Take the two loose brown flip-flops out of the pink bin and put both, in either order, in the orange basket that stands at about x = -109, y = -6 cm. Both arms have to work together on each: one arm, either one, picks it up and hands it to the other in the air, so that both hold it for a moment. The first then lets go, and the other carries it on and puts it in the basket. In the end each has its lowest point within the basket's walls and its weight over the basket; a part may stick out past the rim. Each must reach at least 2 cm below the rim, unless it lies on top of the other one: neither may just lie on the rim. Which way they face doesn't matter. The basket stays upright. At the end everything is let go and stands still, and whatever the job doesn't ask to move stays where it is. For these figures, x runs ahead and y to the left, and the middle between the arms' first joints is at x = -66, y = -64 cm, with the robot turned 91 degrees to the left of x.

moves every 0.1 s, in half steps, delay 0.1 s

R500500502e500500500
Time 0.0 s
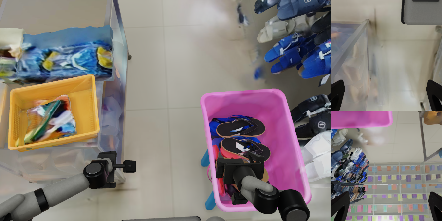C564 R549715318495563578400498495088e591733233 L441783319501600500505500400089e389696263

R493502503497498506500e501500504 L496500499
R490500509496498512500e503498509 L496500499
R486498514493498517500e506496513 L496500499
R481494517493496521500e507494519 L496500499
R476492522492496525500e508494524 L496502499
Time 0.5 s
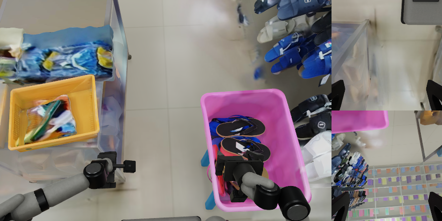C564 R548715321491565576400491496088e591733234 L441783319501600500505500400089e389696263

R471490526489494529500e510492528
R471488528489496533500e509488530
R469484531486496536500e509488532
R468486535484498538500e511486534
R467484541482500538500e510482538
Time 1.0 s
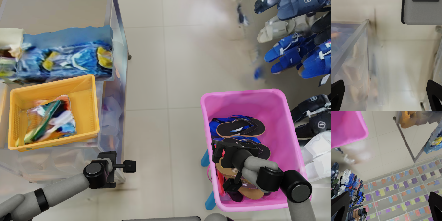C564 R542714328473568568406465498088e593731241 L441783319501600500505500400089e389696263

R467484543479500539500e510480538
R468486545477502541500e510478538
R472488550475506541500e508476538
R473492552473508540500e508474538
R475496555472510538500e506472537
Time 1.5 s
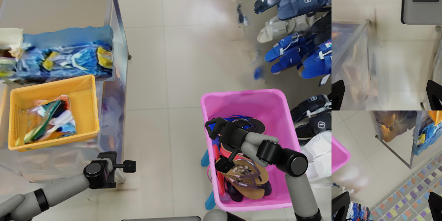C564 R536714340452568555424436513088e596726250 L441783319501600500505500400089e389696263

R478502557470514536500e506470535
R482510560468516533500e504468535
R488516559468520533500e503466531
R495524558467524529500e503466529
R499536557466526525500e502464527
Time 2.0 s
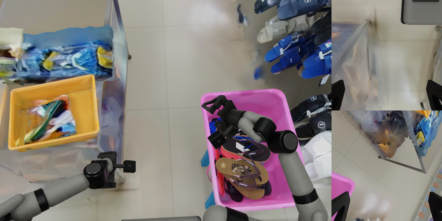C564 R533720357439567543453426548088e597718258 L441783319501600500505500400089e389696263

R505544554464528522500e500462524
R515550547465532519500e501462520
R522558540466536513500e499460516
R529568531466536509500e498460514
R537574522465536506500e498462510
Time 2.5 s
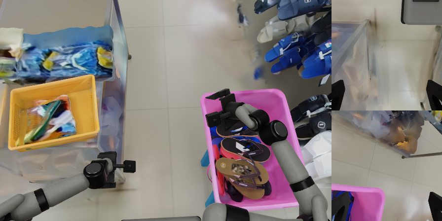C564 R537738367442572537481443580088e597710263 L441783319501600500505500400089e389696263

R546578514465538502500e497462508
R552574502470538499500e497462504
R558572493470538495500e496462499
R564578480469538493500e496466497
R565574472471538491500e497468495
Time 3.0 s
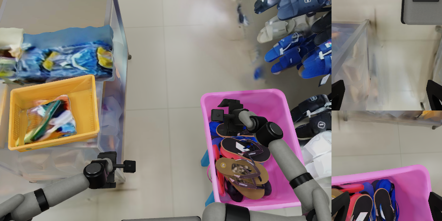C564 R549759366453583531507469595088e596702264 L441783319501600500505500400089e389696263

R569568465475536490500e495468493
R570560459476534488500e495468491
R569558450476532488500e495472491
R565548450480528487500e496474489
R559538451484526487500e496476489
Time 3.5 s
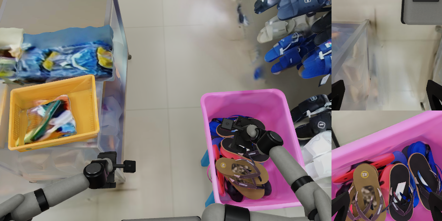C564 R566777354470593520533490594088e595696263 L441783319501600500505500400089e389696263

R555534450484524487500e496480489
R548530451484520489500e497484491
R541522458487516490500e497486491
R531514469491514492500e497486493
R522510475495510495500e497490493
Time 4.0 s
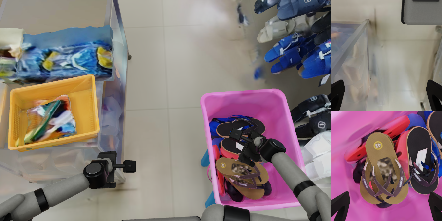C564 R579786340483598510549500587088e595692261 L441783319501600500504500400089e389696263

R514504488498506498500e499494496
R503500496e500498498
hold
R496502497
R494502497
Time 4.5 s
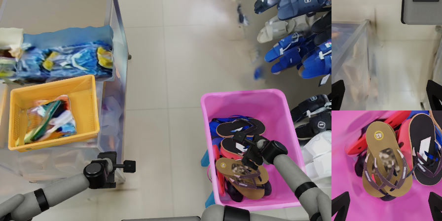C564 R581787339485598509551500586088e594691260 L441783319501600500504500400089e389696263

R494502499
R496500499
hold
hold
hold
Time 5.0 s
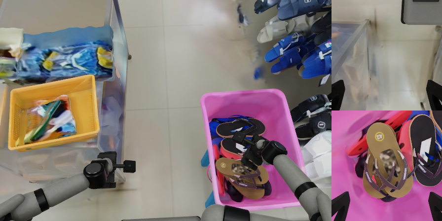C564 R580787339484598509551500586088e594692260 L441783319501600500504500400089e389696263

hold
R500526502500492502500
R499554504497482506500
R499598504492470511500
R496622501490462515500
R494636499491458517500
R488638496489458516500
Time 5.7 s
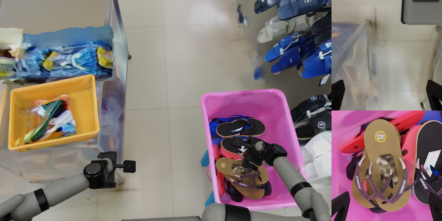C564 R582805341477597503531504595088e595706264 L441783319501600500504500400089e389696263

R487622496490466513500
R480608497492472513500
R476582496496484510500
R479564494497494504500
R481540495
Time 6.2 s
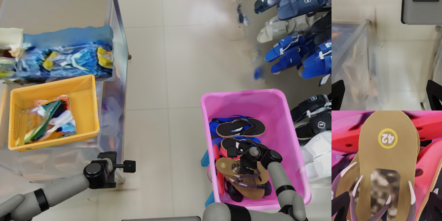C564 R580830341470595492508511599088e589731270 L441783319501600500504500400089e389696263

R488528496
R496514499
R500506500
hold
hold
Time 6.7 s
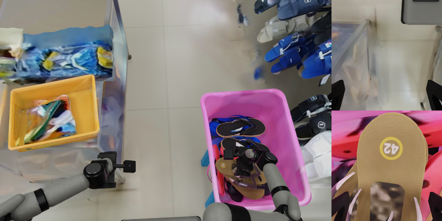C564 R578834340469595491507512599088e587735270 L441783319501600500504500400089e389696263

hold
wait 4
R498508498502502502500
R498514500503502505500
R496516497
R492514497
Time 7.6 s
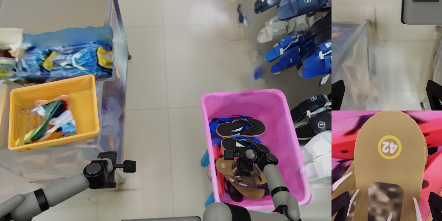C564 R578837340468594493508510599088e587736270 L441783319501600500504500400089e389696263

R494510501
R496510501
R498506498
R497504495
R497504493
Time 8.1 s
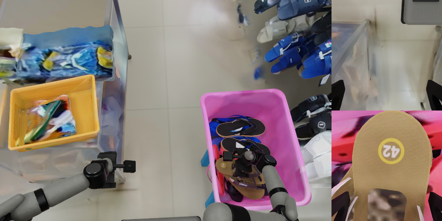C564 R577839340467594493508510599088e586737270 L441783319501600500504500400089e389696263

R497502493
R496502497
R498502500
R496504499
R496506499
R496506501504502499500
